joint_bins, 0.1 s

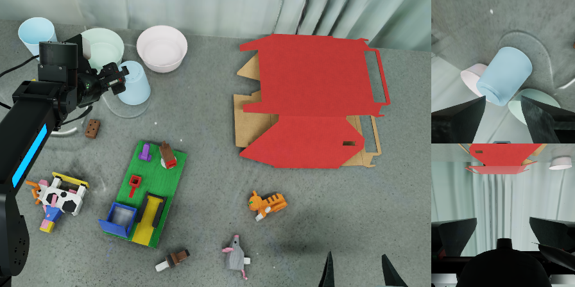R joints -4 2 0 -4 -1 0, 244 -267 234, 99 -5 -15, 5 100 -1, 83. L joints -4 149 121 -20 21 -26, 638 151 99, 59 -39 -71, -7 85 -52, 45. Camera 168 6 853, 40 -9 -91, -2 -100 8

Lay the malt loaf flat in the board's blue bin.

128 128 128 128 128 128 255 128 128 131 121 125 104 138
